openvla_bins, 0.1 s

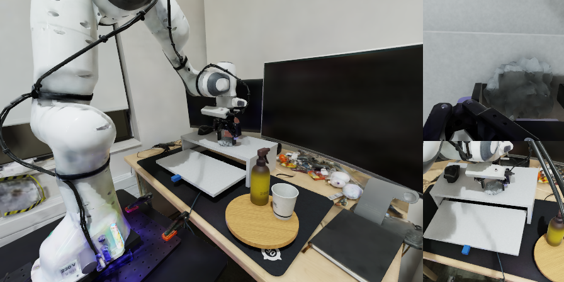R 72 6 866, 3 93 36, -71 -23 66, 88. Camera 449, -5 -94 -33

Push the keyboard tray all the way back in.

122 120 122 127 128 129 251
